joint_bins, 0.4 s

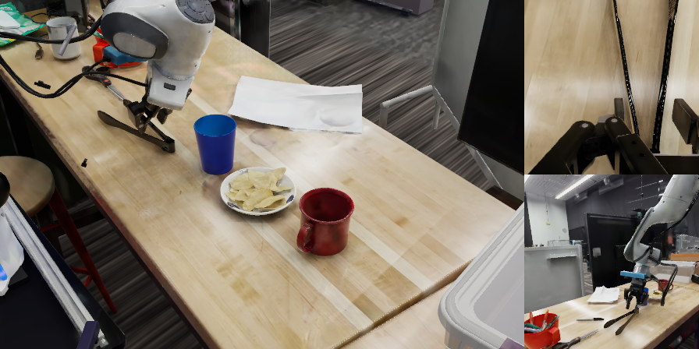R joints 18 1 -16 -151 49 140 44, 394 97 46, -6 50 -86, 100 9 -1, 48. Camera -95 -855 690, 51 62 -60, 77 -64 0

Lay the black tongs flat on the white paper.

128 135 129 130 135 130 121 137
